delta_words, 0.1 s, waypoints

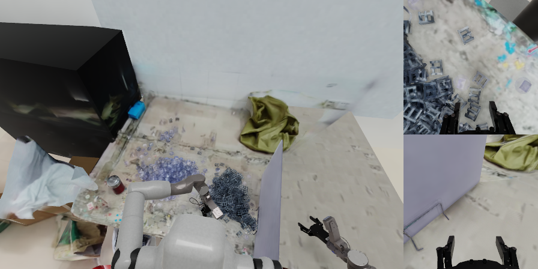R 557 1083 277, -33 56 76, 91 -3 42, 70. L 61 1231 357, 20 93 -31, -84 0 -54, 48. Camera 1290, 1 78 62, 100 -1 0

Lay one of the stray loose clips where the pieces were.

L right 1 down 5 near 1 tipaway 0 close 5
